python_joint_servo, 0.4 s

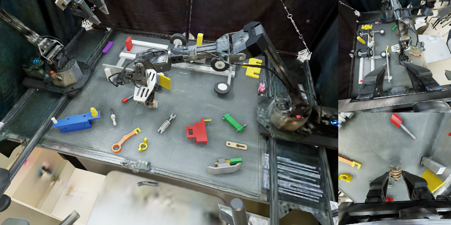R joints 7 41 -27 -4 77 9, -59 51 44, 7 -2 -100, 100 -1 7, 33. L joints 0 -44 24 0 65 2, -1 206 353, -2 -70 -71, -100 4 -2, 48. Camera -563 -161 708, 57 15 -81, 25 -97 -1
right.servo_j([0.126, 0.712, -0.475, -0.065, 1.342, 0.165])
right.gripper.move(0.033)
left.servo_j([-0.006, -0.770, 0.420, -0.004, 1.139, 0.029])
left.gripper.move(0.048)

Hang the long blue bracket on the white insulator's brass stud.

right.servo_j([0.185, 0.363, -0.202, -0.218, 1.342, 0.427])
right.gripper.move(0.019)
left.servo_j([-0.119, -0.623, 0.448, -0.087, 1.176, 0.468])
left.gripper.move(0.053)
